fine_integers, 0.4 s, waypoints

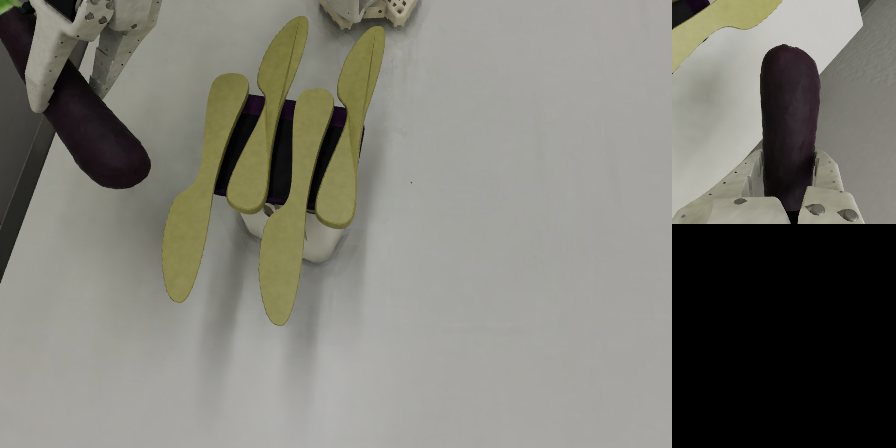R 227 -210 175, 45 -42 -79, 57 -55 61, 33. Camera 479 -40 495, -43 0 -90, 2 100 -1
22675,-21002,17466,23142,9922,3493,3287

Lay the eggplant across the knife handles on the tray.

23410,-13045,18050,22733,13275,3629,0
